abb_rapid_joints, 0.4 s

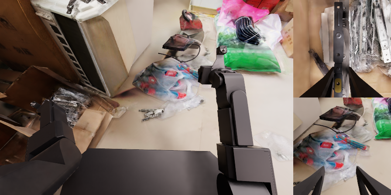R joints -10 7 -1 -99 -6 0 55, 611 -237 368, 80 0 -60, 1 -100 2, 55. L joints 21 -9 38 46 7 30 -44, 474 503 108, 12 33 -94, 93 -36 -1, 25. Torso joints 307. Base. Camera 220 23 794, 51 -1 -86, 2 -100 2
T_ROB_R: MoveAbsJ [-9.9,6.5,-0.5,-98.8,-5.9,0.5,55.5], vmax, fine, tool0;
T_ROB_R: g_MoveTo 54.7;
T_ROB_L: MoveAbsJ [21.0,-9.2,37.7,46.0,6.8,30.4,-44.3], vmax, fine, tool0;
T_ROB_L: g_MoveTo 25.5;
Set_torso [306.8];
Set_base [0.0,0.0,0.0];

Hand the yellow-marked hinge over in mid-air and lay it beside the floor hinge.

T_ROB_R: MoveAbsJ [-10.5,4.2,-0.5,-96.5,-8.9,0.0,57.5], vmax, fine, tool0;
T_ROB_R: g_MoveTo 56.5;
T_ROB_L: MoveAbsJ [14.6,-8.0,33.6,63.1,5.0,25.3,-57.5], vmax, fine, tool0;
T_ROB_L: g_MoveTo 0.0;
Set_base [-0.1,-0.1,0.0];
